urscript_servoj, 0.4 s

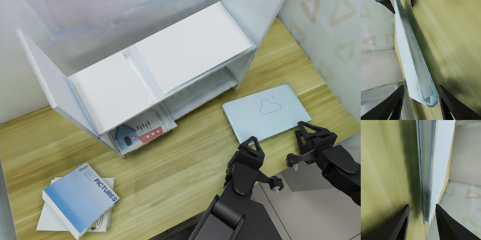R joints 13 38 25 -82 46 -8 20, 342 -364 25, 88 -11 -46, 46 -6 89, 37. L joints 21 1 -69 65 -65 -12 -10, 363 -193 42, 55 -70 -46, -28 36 -89, 49. Camera 310 53 704, 30 -14 -94, -43 -90 0
servoj([0.2198, 0.6653, 0.4433, -1.4281, 0.7984, -0.1459, 0.3479]) # right
rq_move(160) # right
servoj([0.3635, 0.0191, -1.2006, 1.1340, -1.1431, -0.2022, -0.1742]) # left
rq_move(130) # left

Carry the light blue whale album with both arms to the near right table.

servoj([0.2368, 0.6815, 0.4409, -1.4448, 0.7976, -0.1458, 0.3503]) # right
rq_move(158) # right
servoj([0.3531, -0.0015, -1.2032, 1.1541, -1.1434, -0.2130, -0.1793]) # left
rq_move(128) # left
